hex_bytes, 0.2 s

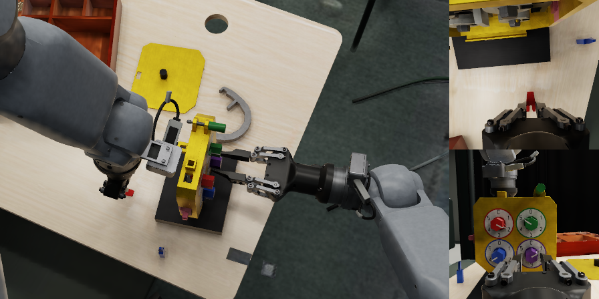R -8 935 367, -98 -1 20, 20 0 98, 31. L -181 985 337, -13 99 4, -26 0 -96, 15. Camera 1015, 0 92 39, 100 0 0

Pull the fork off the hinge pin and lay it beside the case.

800800800800800800A518047FB82A800800800FFF
